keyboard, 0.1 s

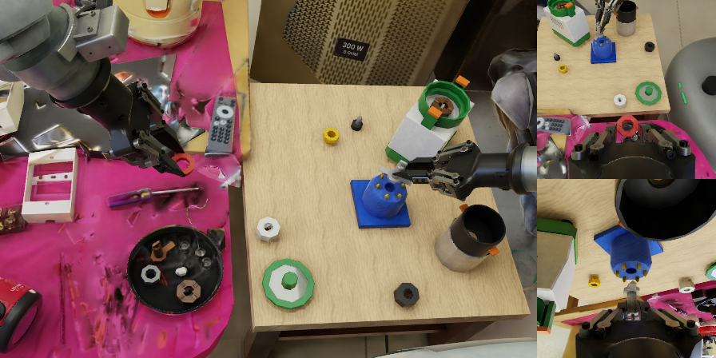R 314 753 488, -70 63 32, -41 0 -91, 13. L -26 629 397, 54 84 3, 6 0 -100, 29. Camera 869, 12 85 51, 99 -14 0

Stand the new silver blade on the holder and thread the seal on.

R> d1 f3 s1 q1 x13 L> x29
